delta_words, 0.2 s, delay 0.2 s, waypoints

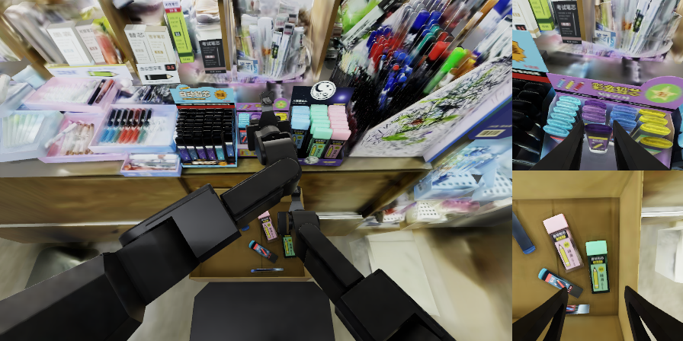R 115 715 218, 0 96 27, 100 0 0, 57. L 13 462 421, -19 41 89, 98 1 20, 29. Base. Camera 882, 0 86 50, 100 0 0

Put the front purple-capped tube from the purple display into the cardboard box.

R right 10 up 38 tipaway 4 open 1 L left 4 up 58 near 1 tipaway 1 tipleft 1 close 6 B500500500
